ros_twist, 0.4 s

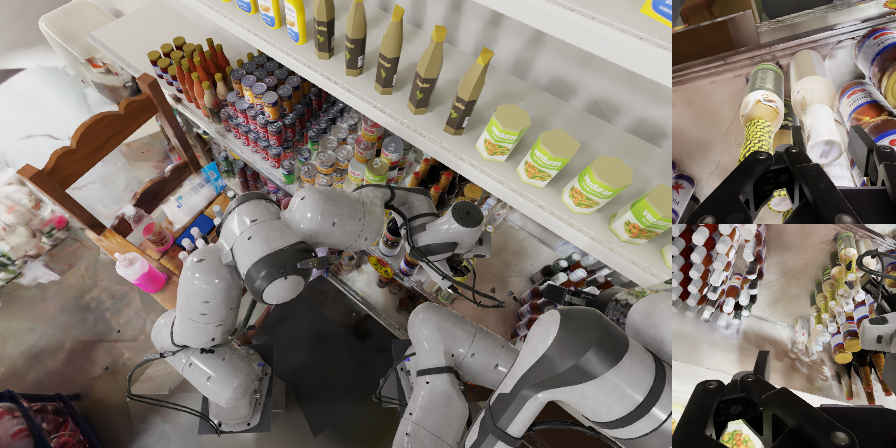R 38 -431 664, 42 -22 -88, 38 93 -5, 89. L 260 -339 284, 5 -15 -99, 84 54 -4, 42. Camera -127 13 1275, 48 -3 -88, -4 -100 1

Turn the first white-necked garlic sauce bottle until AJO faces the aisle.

right_twist: {linear: {x: 0.000, y: 0.000, z: 0.000}, angular: {x: 0.00, y: 0.00, z: 0.00}}
right_gripper: {position: 0.089}
left_twist: {linear: {x: 0.001, y: -0.002, z: -0.013}, angular: {x: 0.00, y: 0.00, z: 0.00}}
left_gripper: {position: 0.042}
